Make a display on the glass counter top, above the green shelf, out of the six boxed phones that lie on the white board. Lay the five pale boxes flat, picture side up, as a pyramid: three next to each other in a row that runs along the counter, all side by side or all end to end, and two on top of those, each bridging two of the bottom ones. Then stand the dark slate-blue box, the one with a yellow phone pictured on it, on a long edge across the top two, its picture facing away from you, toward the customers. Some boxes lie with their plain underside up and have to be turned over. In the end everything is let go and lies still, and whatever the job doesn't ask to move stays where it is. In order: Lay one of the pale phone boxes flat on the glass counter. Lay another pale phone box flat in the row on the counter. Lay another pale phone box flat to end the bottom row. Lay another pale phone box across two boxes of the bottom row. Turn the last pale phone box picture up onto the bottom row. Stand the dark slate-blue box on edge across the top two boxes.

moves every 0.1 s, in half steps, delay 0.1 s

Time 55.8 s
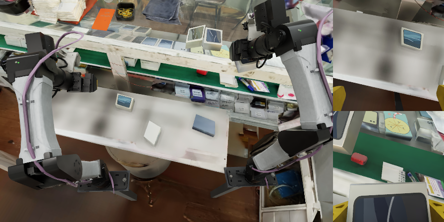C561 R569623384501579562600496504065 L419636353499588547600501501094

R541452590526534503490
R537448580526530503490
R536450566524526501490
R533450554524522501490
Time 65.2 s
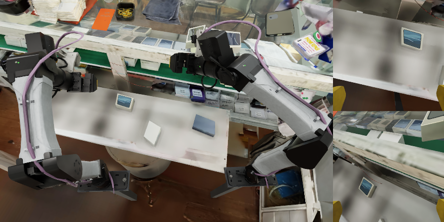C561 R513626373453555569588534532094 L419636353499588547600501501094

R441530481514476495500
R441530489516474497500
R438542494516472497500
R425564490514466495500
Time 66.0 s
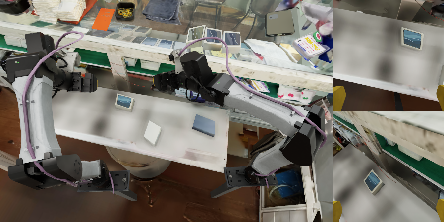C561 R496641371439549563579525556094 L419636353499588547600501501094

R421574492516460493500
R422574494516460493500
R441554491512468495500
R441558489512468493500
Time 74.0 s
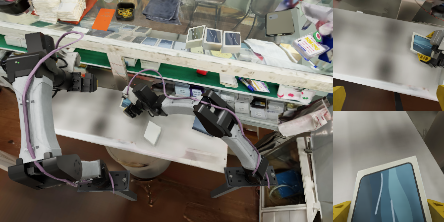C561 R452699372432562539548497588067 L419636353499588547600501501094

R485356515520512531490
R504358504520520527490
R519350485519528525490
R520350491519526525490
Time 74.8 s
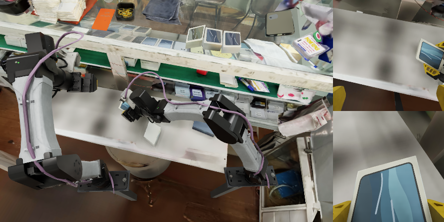C561 R453690365434560546554494584067 L419636353499588547600501501094

R526350499519528525490 L503492486503494514500
R512356501518520527490 L497492488503494510500
R516354497518522529490 L495492486505490514500
R534350498517530525490 L499492478503488522500
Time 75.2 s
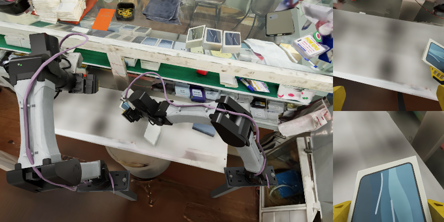C561 R455683361438558553559491580067 L421635352493588547600507502094

R536362504517528523490 L501492478505490518500
R538344502517530525490 L496486470507486524500
R529360508518524527490 L489492479505486518500
R541358508517528523490 L493494474505484522500
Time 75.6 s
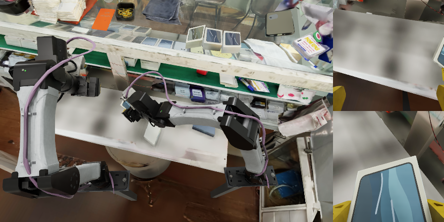C561 R459676359442556558565489575067 L423634349486586549599515503094

R549350511517530523490 L494502458505482524500
R545364511515526521490 L494504462505484520500
R549350515515528525490 L491504446507482522500
R551340517517530525490 L489506439507478526500
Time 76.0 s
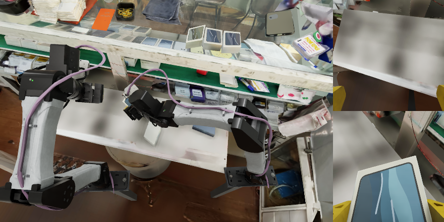C561 R463669358446555564570487570067 L425634344477583551597523506094

R543354518517526525490 L489510451505482522500
R543340522518526527490 L483520443505482512500
R531352520518522529490 L474516461502480506500
R540340526518524529490 L483530449502484502500
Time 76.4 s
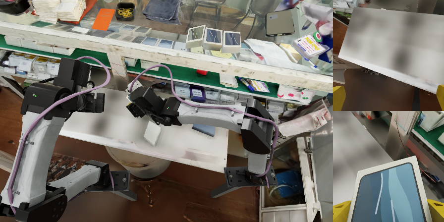C561 R468663359451555568574485566067 L425636336469580552595530511094

R535352524518522531490 L490520465502490502500
R546340525518524529490 L493534450502492500500
R539352524518522529490 L490520465502492502500
R535360522518520529490 L490518472500492502500
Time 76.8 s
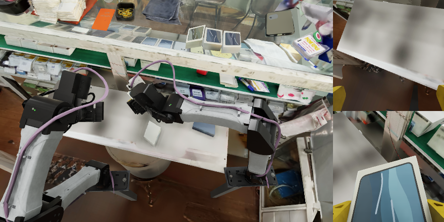C561 R470656359453554570576484563067 L425640330469579552595528515094

R546350529520524531490 L492528466500492496500
R544364530518522529490 L493528474498494496500
R556346537518526529490 L496544458497496490500
R550352535518524531490 L498528470499498490500
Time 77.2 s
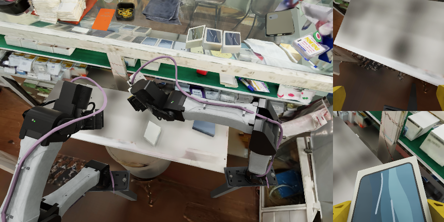C561 R472652360455553572578484560067 L424644325470580552595526516094

R546362529518522529490 L499522480500498492500
R554354531520524531490 L500530472499498488500
R550366527518522527490 L503530480496500492500
R548368527518522529490 L503526480498500492500
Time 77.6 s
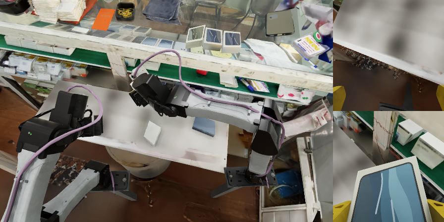C561 R474647362457552574580484557067 L424647320474581553596520517094

R562356537518526529490 L515534479495504488496
R558364531518524529490 L513534483494504492500
R552370527518522529490 L509526487496502494500
R562360533520526529490 L519534483493504490500
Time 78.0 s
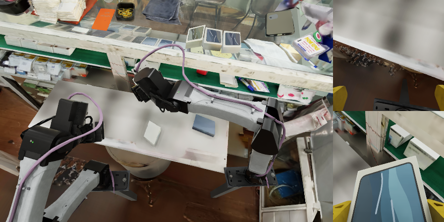C561 R477643365460551576583484554067 L426652318478583552597516515091

R556370527520524529490 L515532485493502490500
R570356538520530529490 L525550477489504487500
R564366532520526529490 L515534481493500488500
R558372527520524527490 L511528485494500492500
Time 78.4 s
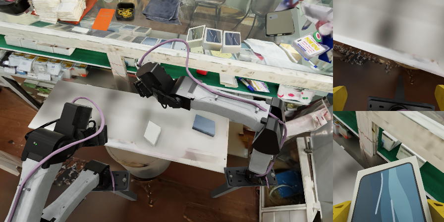C561 R480639368463550578585485550067 L429657316484585550599512512091

R570372534520528527490 L528532492489502491500
R584366541518532527490 L546550497481508491500
R578370540518530527490 L540544498484506493500
R589366545520534527490 L542548504480502493500
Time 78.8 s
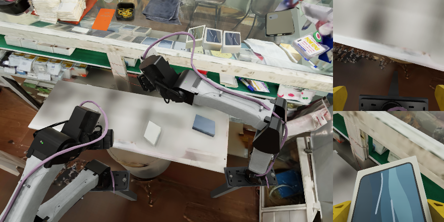C561 R485634371467549580588485545067 L434662314491589545600508505091

R576380532519530525490 L530532504488498493500
R584382533517532525490 L545538513484504495495
R595380543517536525490 L557540521480508495495
R584386535519532525490 L547532519484506497500
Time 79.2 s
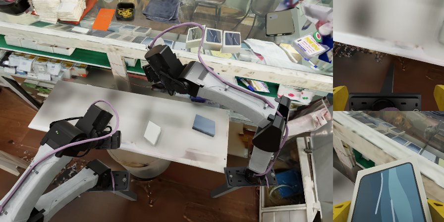C561 R491629377473549583592487538067 L440667315494593537600506501088

R590388541519534523490 L553536523482506497500
R576402530517528521490 L539526514490504497500
R584400535517532521490 L549530521484508497500
R595400545517536521490 L558534527480510499500
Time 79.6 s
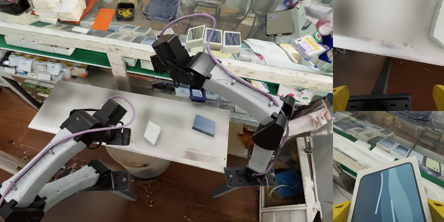C561 R499625382480548585595488529067 L448672319496596529600505496086

R603406552517540519490 L570538534474514499500
R589418543517536517490 L560526529482512499500
R587432545515536513490 L564516534486514495500
R585442545513536511490 L566512534486516495500
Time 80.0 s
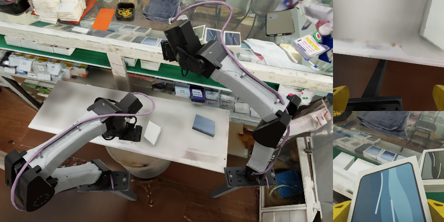C561 R509618389488546588598492517067 L457679323495599515599507491086

R591442553513538511490 L576520540478518497500
R585440543513534511490 L560520529482516497500
R588440541515536511490 L557524525482516497500
R586438539515536511490 L557526523480518497500
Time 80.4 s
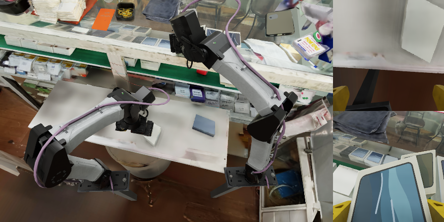C561 R518618397499548588600492506067 L467684330497600505598504483086

R586440541515536511490 L564530526478518499500
R578444532517532509490 L547526517482514499500
R576448526517530509490 L533526508488512499500
R567448520516528507490 L522524503490510499500
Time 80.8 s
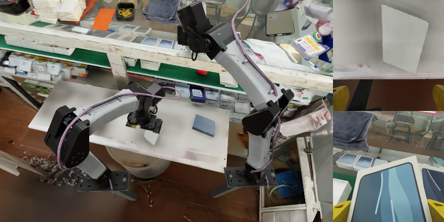C561 R526617403507549587600493496067 L475689334497600496597502476086

R563444522517526509490 L520528503490508501500
R561442525517526509490 L518530503492508502500
R559444517517526509490 L514524501494506500500
R553444511518524507490 L510518499496506500500
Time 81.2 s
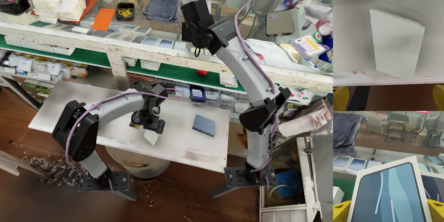C561 R529617406511549586599494491067 L477693335497600493597501474086

R550446507518522507490 L506518498496504500500
R549446509518520507490 L502520494494504502500
R551442511520522507490 L497524490494504504500
R551440513521522509490 L495528486492502504500
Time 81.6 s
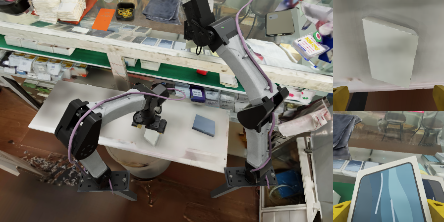C561 R532617408513550586599494488067 L479695337499600494596499473086

R545442509520520507490 L493524484492502506500
R540444504518518507490 L493518484492502506500
R538446500518518507490 L493514486492502506500
R538444498518518507490 L491512484492502506500
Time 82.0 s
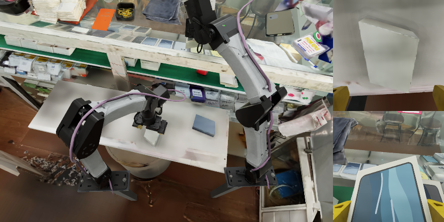C561 R533617410514550586599495487067 L480697336499600494596499473086

R538444498518516507490 L489512485492502506500
R538444500520516505490 L489510485492502506500
R536446500520516505490 L489510485492502506500
R536446500520516505490 L489510485492502506500
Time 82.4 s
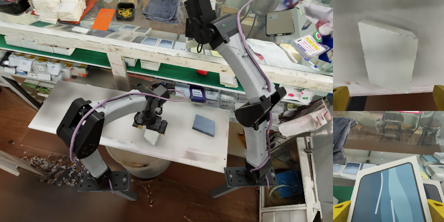C561 R533617409514550585599495487067 L480697336499600494596499473086

R536442500520516507490 L489510485492502506500
R536440500520516507490 L489510485492502506500
R538440500520516507490 L489510485492502506500
R538440500520516507490 L491508486494502504500
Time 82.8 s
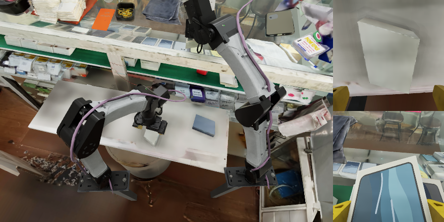C561 R533617409514550585599494487067 L479698336498600493596500473086

R536442500520516507490 L493504490
R536442500520516507490 L496500494
R536442500520516507490 L498498496
R536442500520516507490
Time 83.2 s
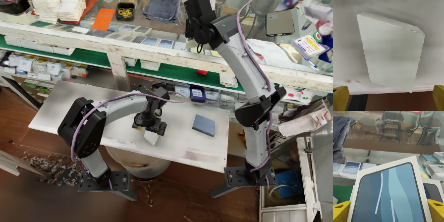C561 R533617409514550585599494486067 L479698335497600492596501472086

R536442500520516507490
R534442498520516507490
R528446496518512507490
R520452495516508507490
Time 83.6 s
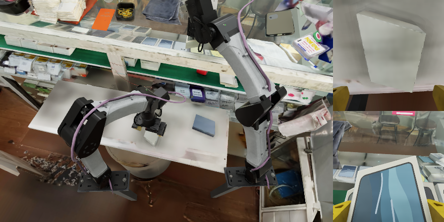C561 R535616410518548586598495482067 L478698335497600491596501472086

R512458491512504505490
R511460489510504505490
R511462489510502505490
R511466489508502504490
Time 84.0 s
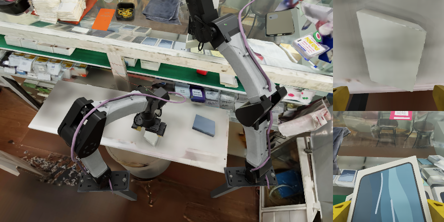C561 R536614411519546587598496480067 L478698334496600491596501472086

R509474489506502504490
R509474489506502504490
R510490493500502502490 L513518511506500496500
R508508498494500500490 L521538521512500491500
R506524498492500500490 L519554515508500494500
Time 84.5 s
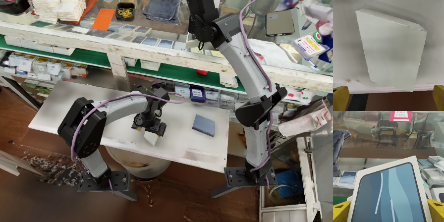C561 R536613411519545587598497480067 L478699334497600491596501472086

R502546502486498499490 L513562509504500496500
R496566500484498499490 L504556504500500500500
R492558494488496503490 L500548498498500502500
R491546490492496506490 L504530502
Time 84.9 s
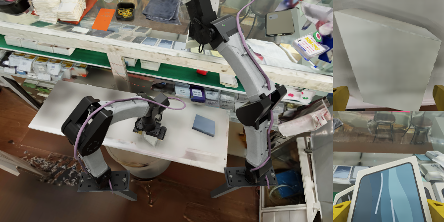C561 R537620412522549584597495478067 L478708333496600491596501471086

R493546486490494505490 L506518506
R491546488486494501490 L506512508
R491544490484492497490 L504510508
R489544491484492495524 L504510506500498500460
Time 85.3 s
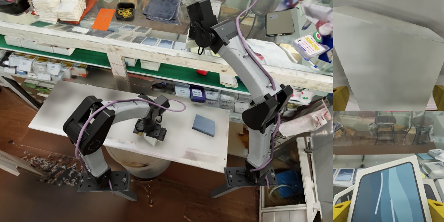C561 R538620411521548585597499477067 L478709333497600491596501471086

R489544491484492495524 L502510506500498500460
R489544491484492495518 L502510504500498500477
R491548488482492493500 L502510504500498502483
R493548486480492493500 L502510504500498502483
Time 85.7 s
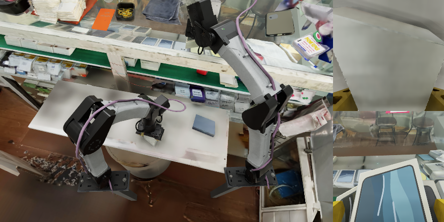C561 R537620412520547586597501477089 L479709333497600491596500471062

R493550486480492493500 L502508506500498502483
R493550486480492493500 L502508506
R493550486480492493500 L502508506
R494546456474494493500 L502508506
R494542426466496494500 L502508504
R498536422466498496500 L502508504
R481510413472494506500 L498490500498500502490
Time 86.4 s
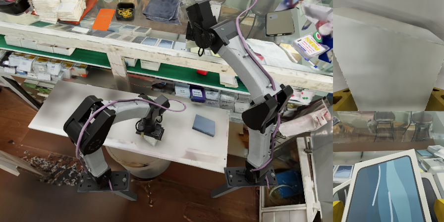C561 R538622409521551583597499476089 L479709333497600491596501471062

R469494414479492515500 L492470494496500504490
R457488408481490521500 L487452491494500506490
R468498426483492515500 L487452491494500506490
R470510426479490515500 L500430508506502500490
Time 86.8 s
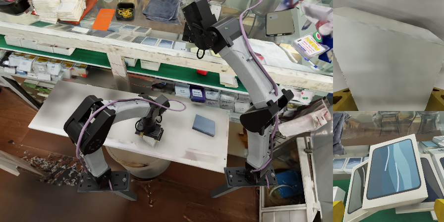C561 R531615398513555583597509479089 L477707331493599487596503471062

R468522424475490517500 L509410524518504495490
R459522416473486522500 L516388535528508490490
R464518428477488517500 L514400533528506490490
R462516422475486523500 L508412532533512490490
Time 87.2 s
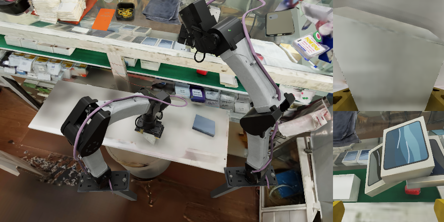C561 R527615391505559580597518481089 L479700334495599491595503469062

R459516418472484530500 L502426528540518494490
R466520428473486522500 L499440522536516494490
R462524428469484526500 L502444528542518494490
R460532430466482528500 L502448534548520491490
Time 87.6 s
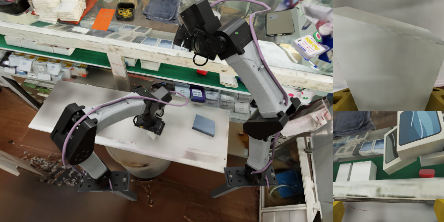C561 R522612383491563578593532485089 L480692336497600504593504463062

R458536430460480532500 L502446540556522491490
R458536426458480534500 L507438546561524489490
R462536430456480537500 L511432551565524486490
R464542434454480535500 L515428557569524484490
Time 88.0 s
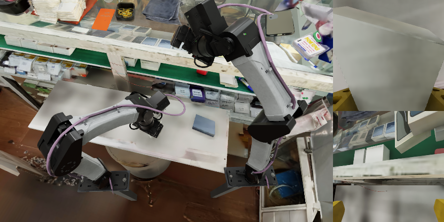C561 R517613375474568569587547486089 L478689336499598520588510453062

R464538436454482537505 L517424559569524484490
R466534438454484537505 L519418561569524484490
R470528432454484537500 L522408563571524482490
R472524425454484537500 L524402563573524480490
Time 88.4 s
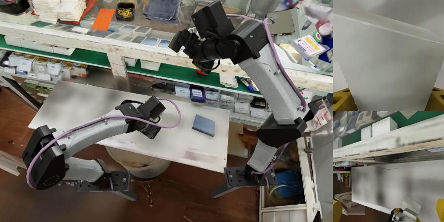C561 R513616367456572553576562480093 L478685339507590542580520443062

R471516417454484539500 L525394561575524478490
R471510412454484539500 L527388561575524478490
R465500416458486540500 L529380560577524476490
R462494422464486540500 L529374560579524474490
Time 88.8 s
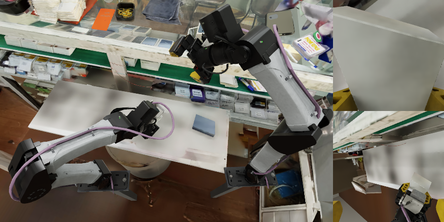C561 R511615357440569540564572472093 L478680341518579559571531437062

R450522435468486530500 L531368558579522472490
R439552443469486520500 L531362558578522470490
R445556457474486509500 L529372554566514470490
R444566473478488503500 L527368553568514466490
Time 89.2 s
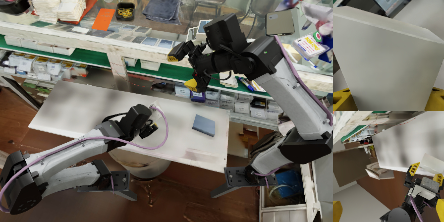C561 R505618350430565530555576466093 L480675344529565570562543434062

R447566485484490499500 L525362551570518464490
R449572487486490495500 L525356547576522462490
R461562486486490493500 L524358541566516462490
R467562490485490491500 L528346538570520460490
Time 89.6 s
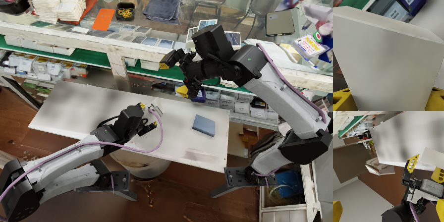C561 R499622349428564528554576465093 L480673347538553576557552436062

R477554489487492491500 L528352532560514463490
R483552485487492491500 L522348531568516460490
R487548483487492491500 L520356527560512463490
R489546483487492491500 L516348527568516460490
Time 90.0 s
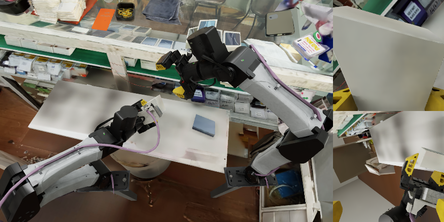C561 R498623350428564527554576465093 L481670349545544578554557437062

R491544482487492491500 L513352523560512463490
R491544482487492491500 L513354519556510463490
R491544482485492491500 L513348517562514462490
R491544482487492491500 L511352515558512463490
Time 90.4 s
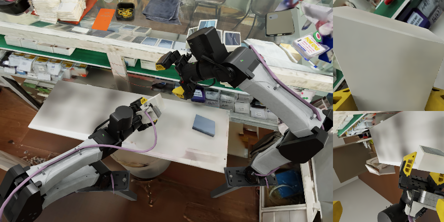C561 R498623350428563528554577465094 L482667351551535579552561440062

R493544482487492489500 L507350518564514462490
R493544482487492489500 L509354514558510465490
R493544482487492489500 L509358512556510465490
R493544482487492489500 L507358510558512467490
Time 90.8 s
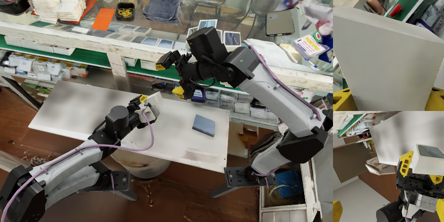C561 R498623350428563528554577465094 L482664352556526579551564443062

R493544480487492489500 L503360512562514468490
R493542482487492491500 L501362512562512468490
R497534484489494491500 L501362510564514470490
R499526488492494492500 L502358508566516470490
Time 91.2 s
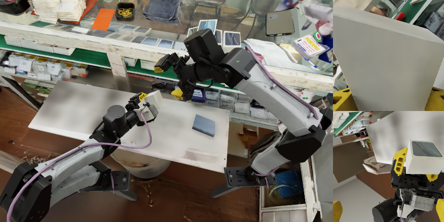C561 R497626349429565525556575464094 L482663355561518577550567445062

R501520488492496494500 L498360508564514470490
R501520488492496494500 L498366506561512473490
R501518488494496494500 L500368498555508473490
R501518488494496494500 L500370494551506475490
